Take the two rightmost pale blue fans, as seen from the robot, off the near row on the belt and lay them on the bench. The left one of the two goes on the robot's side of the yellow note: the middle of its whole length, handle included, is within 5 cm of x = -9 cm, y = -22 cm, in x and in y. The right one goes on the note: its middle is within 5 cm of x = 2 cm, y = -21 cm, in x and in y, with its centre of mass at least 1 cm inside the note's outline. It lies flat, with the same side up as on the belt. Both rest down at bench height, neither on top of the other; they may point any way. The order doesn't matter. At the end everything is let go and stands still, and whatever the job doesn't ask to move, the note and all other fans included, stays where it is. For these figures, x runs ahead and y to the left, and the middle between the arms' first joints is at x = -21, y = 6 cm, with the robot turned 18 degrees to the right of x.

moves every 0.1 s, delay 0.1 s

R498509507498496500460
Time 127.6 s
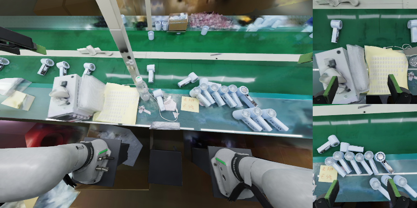C569 R615556303503588548600501492091e591509156 L393554320503588548600499495091e402509170

R497518513496491500460
R495531524493484500462
R494541533490478500472
R492551543486470500481
R492557550483464500491
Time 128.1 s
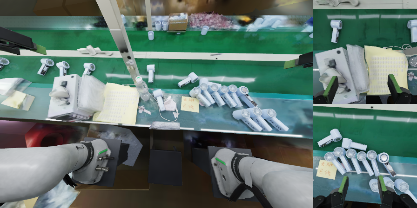C569 R613567308495591541599501510051e597502166 L393554320503588548600499495091e402509170

R494559555481460500500
R495560558480458499500
R497560560479458499500
R497559559479457498500
R498559557478457498500
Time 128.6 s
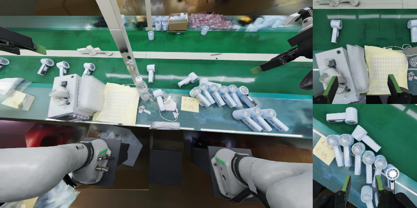C569 R608589324480597513582510557050e607488203 L393554320503588548600499495091e402509170

R498560556478457498500
R498563555479457498500
R498567555479456498500
R499566549481461498500
R498563543483466499500
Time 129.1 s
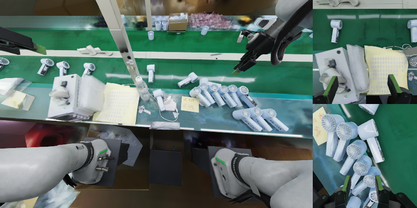C569 R607611339485597479543526586050e595490246 L393554320503588548600499495091e402509170

R498552533487474500500
R500541525490481502500
R501528518493489503500
R501518513496494503500
R501508509498497504500
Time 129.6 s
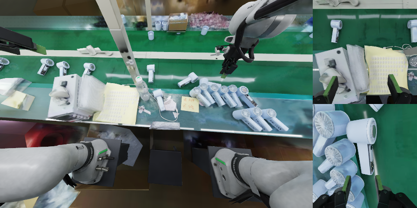C569 R606630346494593464523536590050e586504269 L393554320503588548600499495091e402509170

R499500506499498504500
R498496505499499504500
R497495504499500503500
R496495503499500503500
R496496503499500503500
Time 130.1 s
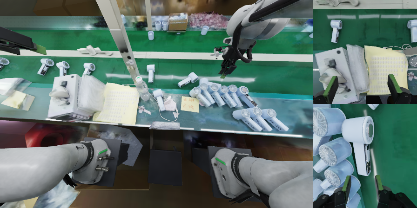C569 R607631347494593464522536591050e586506271 L393554320503588548600499495091e402509170

R497497503
R499498502
hold
hold
hold
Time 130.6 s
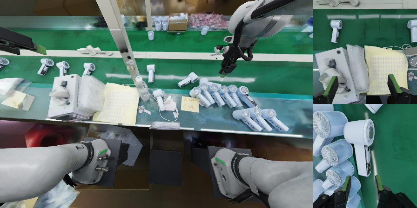C569 R606630348492593463521538590050e587506272 L393554320503588548600499495091e402509170

hold
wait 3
R499512495
R497523491500499500500
R496535486
R497541485501498500500
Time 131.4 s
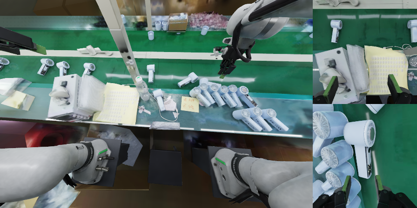C569 R605634346492592462520539590050e586508273 L393554320503588548600499495091e402509170

R498535488
R500530489
R500524492
R500520493503500500500
R500518493503500500500
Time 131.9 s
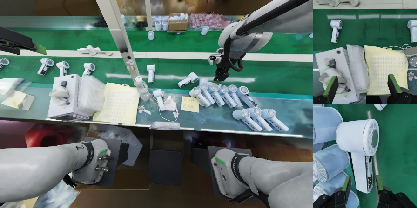C569 R604645342492592461519540590050e585511276 L393554320503588548600499495091e402509170

R500515494503500500500
R500514494
R501512495
R501511496
R501511496
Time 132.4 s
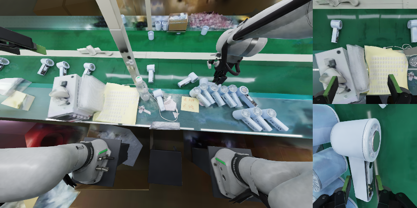C569 R604649341492592461519540590050e585512277 L393554320503588548600499495091e402509170

R501511496
R501508497
R501506498
R501504498
R501503499
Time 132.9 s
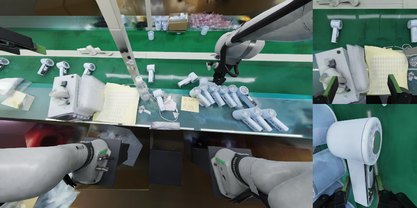C569 R603651340492592461519540590051e585512277 L393554320503588548600499495091e402509170

R501503499
R501502498
R501501498
R501501498
R501501498
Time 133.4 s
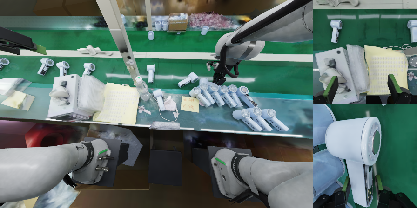C569 R604651340492592463519538591051e585512277 L393554320503588548600499495091e402509170

R501501498
R501501498
R501501498
R501501498
hold
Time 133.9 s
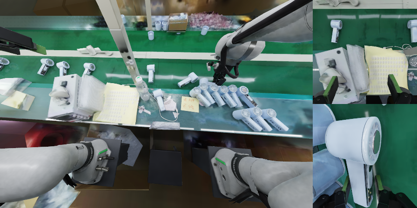C569 R604651340492593464519537591051e585511276 L393554320503588548600499495091e402509170

hold
R500501499499500500460
R500501499499500500460
R500501499499500500460
R500499502500500499460
R500499502500500499460
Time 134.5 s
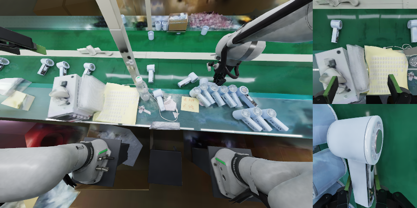C569 R604651339492593463519538591043e586511276 L393554320503588548600499495091e402509170

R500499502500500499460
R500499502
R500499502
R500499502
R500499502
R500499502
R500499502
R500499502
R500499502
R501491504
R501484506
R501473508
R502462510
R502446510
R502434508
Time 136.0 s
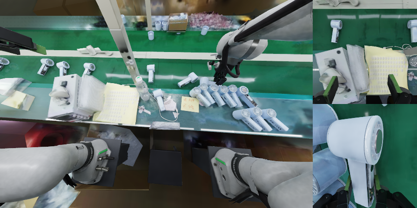C569 R604647341491593465518536591043e586509274 L393554320503588548600499495091e402509170

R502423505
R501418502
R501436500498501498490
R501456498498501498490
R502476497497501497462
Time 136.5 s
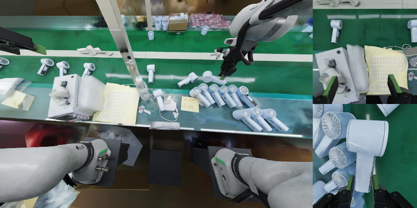C569 R604626343490594466517535592031e589501266 L393554320503588548600499495091e402509170

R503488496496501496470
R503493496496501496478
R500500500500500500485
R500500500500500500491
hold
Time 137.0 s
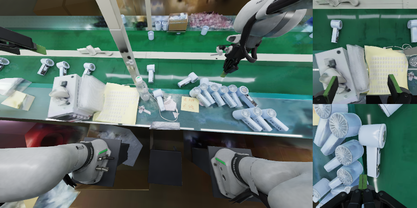C569 R604625342490593465517536592000e589500265 L393554320503588548600499495091e402509170

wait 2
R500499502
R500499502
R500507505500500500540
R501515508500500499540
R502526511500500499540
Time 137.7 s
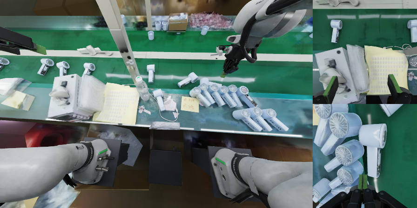C569 R604626342490593464517537591012e589501266 L393554320503588548600499495091e402509170

R503535515500501498538
R501543513500501498529
R499545509500501499520
R498536507500501499511
R497530504
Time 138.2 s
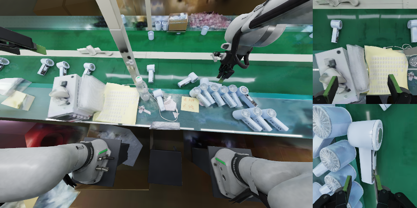C569 R605638342493593463518537591050e588505271 L393554320503588548600499495091e402509170

R496525503
R496522502
R496516502
R497515500
R496514500
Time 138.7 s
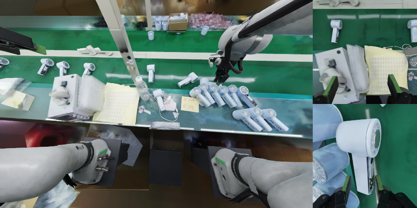C569 R605645342494593463519538591050e587509274 L393554320503588548600499495091e402509170

R496513499
R496513499
R496513499
R496513499
R496513499
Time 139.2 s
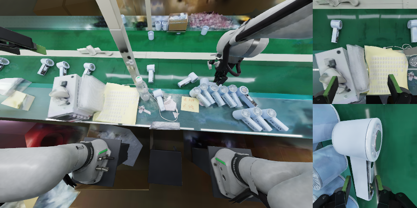C569 R605649340494593463519537591050e587510275 L393554320503588548600499495091e402509170

R497511500
R497508502
R497505503
R497504503
R497504503
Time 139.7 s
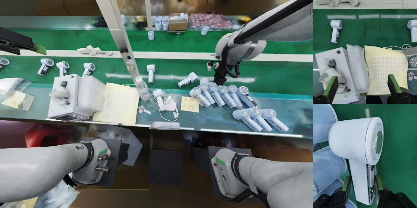C569 R605650340495593463519538591050e587510276 L393554320503588548600499495091e402509170

R497504503
R498503502
R499503501
hold
hold
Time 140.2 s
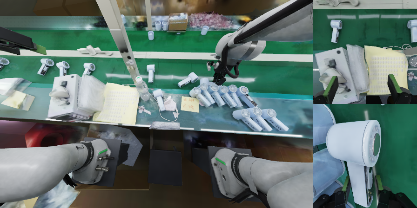C569 R604651340493593464519537591050e587511276 L393554320503588548600499495091e402509170

hold
hold
hold
R500499503501498500500
R501499506503495500500
R501499509505493499500
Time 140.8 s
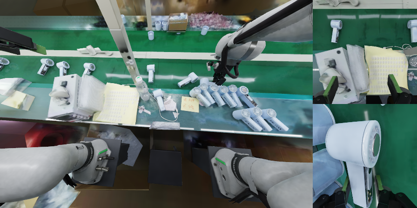C569 R604651341493593464517536592050e587511276 L393554320503588548600499495091e402509170

R502498511506493499500
R503498513508491498500
R503498514510490497500
R503497514510489497500
R503497514510488497500
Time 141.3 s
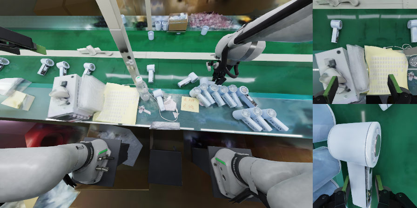C569 R604651344495596471509529595051e587510275 L393554320503588548600499495091e402509170

R502497513510487497500
R502496511510488497500
R501495510510488498500
R500494509510487498500
R499493507509488498500
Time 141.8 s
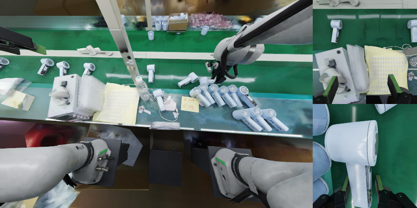C569 R604652349499598483496517598051e587508273 L393554320503588548600499495091e402509170

R498492507508488499500
R497491507508488500500
R498491507508488500500
R498491507509488500500
R497491506509488501500
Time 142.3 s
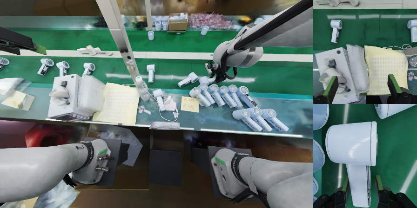C569 R604651353501600493482507598051e588506272 L393554320503588548600499495091e402509170

R497491505508488501500
R497492502505492501500
R498492500503495501500
R497493496501497500500
R495494494
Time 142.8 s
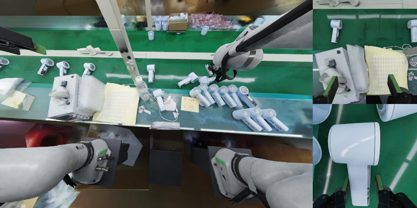C569 R603651354500600500473500596051e589505271 L393554320503588548600499495091e402509170

R493495491
R493496490
R492496490
R491496491
R489496493
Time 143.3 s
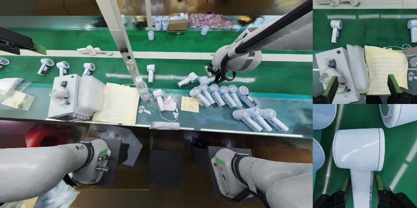C569 R601652352500600500472500596051e589505270 L393554320503588548600499495091e402509170

R488496493
R490495494
R490496494
R491497495
R491497495
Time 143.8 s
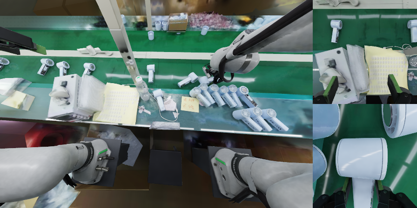C569 R599652351500600500471500596051e588505270 L393554320503588548600499495091e402509170

R493497496
R495496496
R496495497
R497495497
R497495497
R497495497
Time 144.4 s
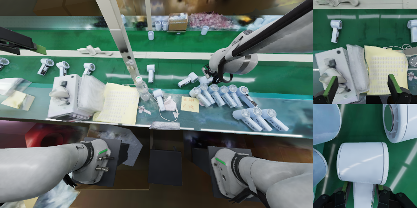C569 R598653351499600500471500596051e588505270 L393554320503588548600499495091e402509170

R497495497
R498496498
R501497498
R503498499
R504499499
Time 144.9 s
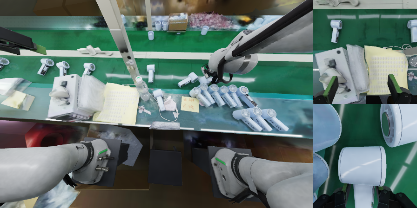C569 R596652350500600500472500596051e587504269 L393554320503588548600499495091e402509170

R503500500
hold
hold
hold
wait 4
R500501501500500500460
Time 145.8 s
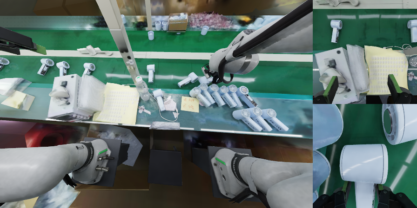C569 R597651350500600500472500596051e587504269 L393554320503588548600499495091e402509170

R500501501500500501460
R500501501500500501460
R500501500500500501462
R500501500500500501462
R500501500500500501462
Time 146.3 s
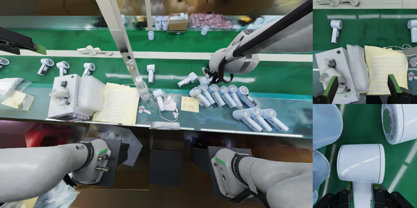C569 R597651350500600500472500596038e587504269 L393554320503588548600499495091e402509170

hold
hold
hold
hold
hold
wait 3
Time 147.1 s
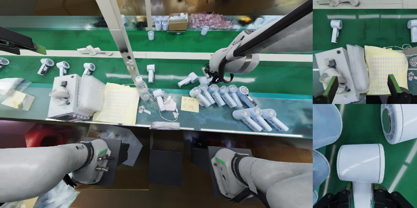C569 R597651350500600500473499596038e588504269 L393554320503588548600499495091e402509170

hold
hold
R500490500
R500479500
R500462500
R499445499
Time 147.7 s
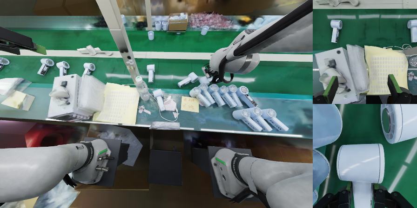C569 R597650351499600501473499596038e588502266 L393554320503588548600499495091e402509170

R496426495500507499490
R492412490500516499490
R474423471500528499490
R458439453499537499490
R447463439499542499490
